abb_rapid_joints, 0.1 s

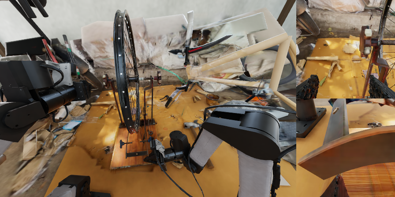R joints 46 110 25 62 -49 -15, 156 57 57, -13 95 -27, 99 12 -4, 0. L joints 1 41 63 -33 -8 -2, 262 317 401, 97 15 -19, 16 -99 0, 57. Camera -85 6 556, 85 9 -52, 8 -100 -4
T_ROB_R: MoveAbsJ [46.3,110.1,24.6,61.9,-49.2,-15.4], vmax, fine, tool0;
T_ROB_R: g_MoveTo 0.0;
T_ROB_L: MoveAbsJ [0.6,40.9,63.1,-33.0,-8.3,-2.2], vmax, fine, tool0;
T_ROB_L: g_MoveTo 56.8;

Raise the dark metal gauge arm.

T_ROB_R: MoveAbsJ [46.3,109.9,26.4,62.4,-48.7,-15.4], vmax, fine, tool0;
T_ROB_L: g_MoveTo 56.4;
